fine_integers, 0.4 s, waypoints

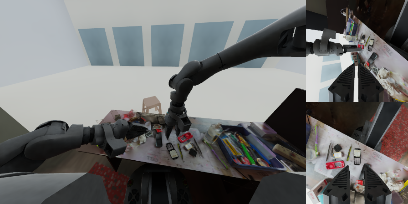R 226 -87 136, 1 0 -100, -32 95 0, 59. L 196 75 229, 50 -71 -50, -29 41 -87, 10. Base. Camera -119 24 608, 84 1 -54, 0 -100 -2
22630,-8697,13568,-5052,30951,-12,5922,19602,7475,22887,-7529,23653,-13658,1035,0,0,0

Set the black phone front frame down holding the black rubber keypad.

done
